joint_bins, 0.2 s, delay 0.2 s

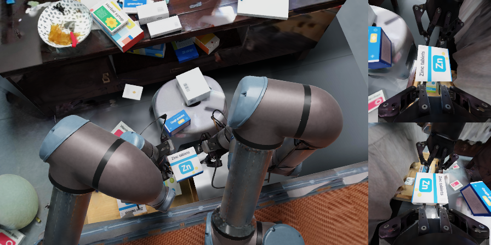R joints 66 -51 143 -166 -63 54, 362 -137 315, -3 51 -86, 99 13 4, 33. L joints 48 -48 135 -183 -111 -142, 345 -9 317, -17 -33 -93, -97 -14 22, 32. Camera 67 2 1695, 31 -8 -95, -24 -97 0

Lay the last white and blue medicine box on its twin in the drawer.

132 130 128 123 129 132 95 131 128 130 127 128 131 92
